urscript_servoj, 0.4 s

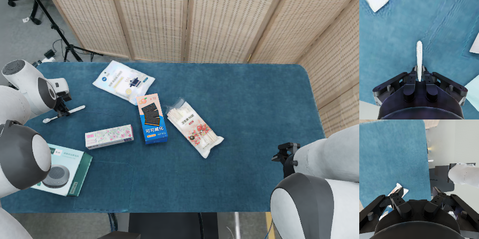R joints 0 -40 0 -153 1 112 45, 333 -248 319, 0 2 -100, -100 1 0, 85. L joints 18 41 11 -103 -12 143 49, 572 557 20, 0 0 -100, -86 -52 0, 13. Camera 239 15 876, 38 2 -92, 11 -99 2
servoj([0.0013, -0.7030, -0.0076, -2.6625, 0.0128, 1.9560, 0.7893]) # right
rq_move(0) # right
servoj([0.3117, 0.7195, 0.1871, -1.7939, -0.2053, 2.4901, 0.8615]) # left
rq_move(217) # left

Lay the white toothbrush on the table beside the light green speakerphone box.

servoj([0.3004, 0.6476, 0.2019, -1.8132, -0.1894, 2.4382, 0.8516]) # left
rq_move(254) # left
